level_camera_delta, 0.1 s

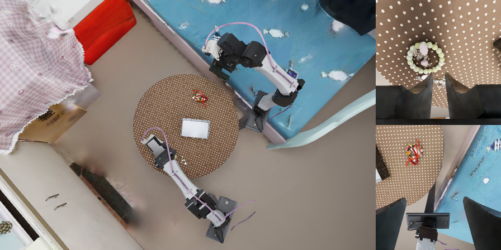R 146 1098 396, -45 88 16, 36 1 93, 87. L -98 1348 16, -6 98 21, 63 -12 77, 19. Camera 1405, -1 99 12, 100 1 0

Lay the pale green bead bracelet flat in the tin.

R500500500 L502507503499501499501
